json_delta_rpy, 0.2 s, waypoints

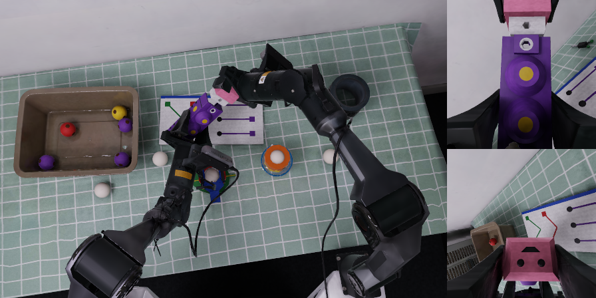R 444 -48 204, 34 56 -76, -34 -68 -65, 50. L 400 36 144, 93 -32 -16, -34 -66 -67, 49. Camera 123 6 1002, 22 -3 -97, -14 -99 0

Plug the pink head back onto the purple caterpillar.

{"right": {"position": {"x": -2.6, "y": 1.8, "z": 1.0}, "rotation": {"roll": 0.6, "pitch": 0.0, "yaw": -0.2}, "grip": 0.39}, "left": {"position": {"x": 0.0, "y": -0.1, "z": 0.0}, "grip": 0.38}}
